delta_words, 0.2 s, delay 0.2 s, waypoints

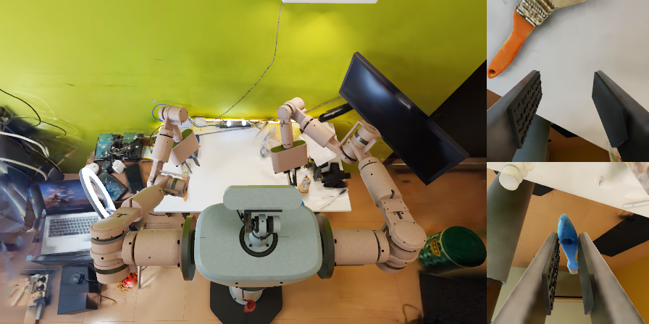R 230 1114 498, 19 83 -53, 94 -1 33, 14. L -217 1209 621, 25 93 -27, 64 5 76, 43. Camera 1291, 2 88 47, 100 -2 0

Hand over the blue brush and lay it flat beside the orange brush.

R left 39 up 10 away 19 tipaway 2 cw 18 tipleft 1 close 14 L right 6 up 10 away 13 tipnear 1 ccw 3 tipright 2 open 1
